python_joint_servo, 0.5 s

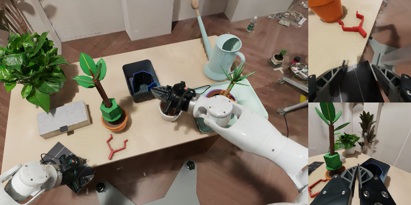R joints -68 -32 47 -106 53 5 11, 494 -84 201, 65 73 -23, 75 -67 0, 0. L joints 38 -8 4 -112 -39 19 -23, 300 239 13, 21 -43 -88, -91 -42 -1, 65. Camera 104 0 817, 48 -10 -87, -20 -98 0
right.servo_j([-1.188, -0.561, 0.822, -1.843, 0.921, 0.087, 0.195])
right.gripper.move(0.000)
left.servo_j([0.666, -0.132, 0.075, -1.949, -0.682, 0.326, -0.407])
left.gripper.move(0.065)

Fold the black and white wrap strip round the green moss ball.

left.servo_j([0.618, -0.053, 0.041, -2.034, -0.690, 0.377, -0.475])
left.gripper.move(0.066)
